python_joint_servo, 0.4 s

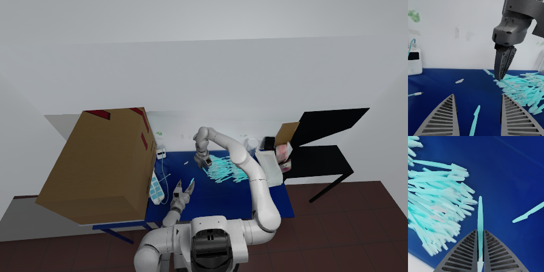R joints 27 -2 -117 -49 -29 70 37, 531 -7 89, 2 -1 -100, -50 87 -2, 8. L joints 125 6 8 -156 -3 36 -3, 398 108 130, 87 -25 -42, -22 -97 13, 81. Camera -129 22 1303, 61 -4 -79, -8 -100 -1
right.servo_j([0.472, -0.037, -2.045, -0.849, -0.508, 1.229, 0.642])
right.gripper.move(0.008)
left.servo_j([2.175, 0.097, 0.141, -2.720, -0.052, 0.634, -0.054])
left.gripper.move(0.081)

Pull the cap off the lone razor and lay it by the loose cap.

right.servo_j([0.537, -0.023, -2.045, -1.082, -1.582, 1.228, -0.357])
right.gripper.move(0.005)
left.servo_j([2.045, 0.145, 0.177, -2.681, -0.025, 0.735, -0.077])
left.gripper.move(0.073)
